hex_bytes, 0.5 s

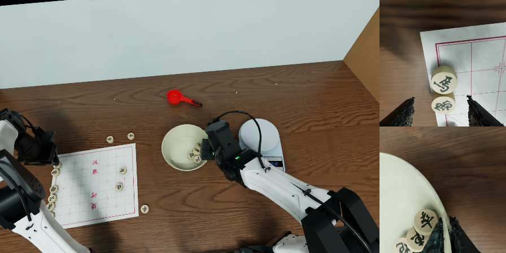R 51 707 337, -24 75 62, 97 25 6, 7. L -515 761 297, 1 100 -2, 100 -1 3, 38. Camera 813, -2 87 50, 100 2 0

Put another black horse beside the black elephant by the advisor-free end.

919A497EC8F878D6E8FFF6C5A886AD7ED86A84A998
